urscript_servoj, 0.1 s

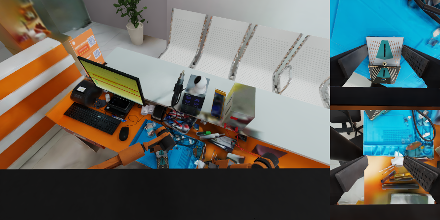R joints 92 -59 -115 -105 45 73 -38, 221 -213 103, 17 39 -91, 91 -41 -1, 73. L joints -98 -112 145 -59 7 82 -68, 347 21 17, 1 1 -100, 15 -99 -1, 70. Torso joints 110. Base. Camera 58 0 939, 56 0 -83, 0 -100 0
servoj([1.6101, -1.0319, -2.0075, -1.8391, 0.7771, 1.2778, -0.6668]) # right
rq_move(0) # right
servoj([-1.7068, -1.9602, 2.5338, -1.0286, 0.1197, 1.4319, -1.1796]) # left
rq_move(10) # left
set_torso([0.110])
set_base([0.000, 0.000, 0.0000])

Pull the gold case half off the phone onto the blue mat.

servoj([-1.6998, -1.9665, 2.5440, -1.0288, 0.1153, 1.4332, -1.3333]) # left
rq_move(35) # left
set_base([0.000, 0.000, -0.0003])
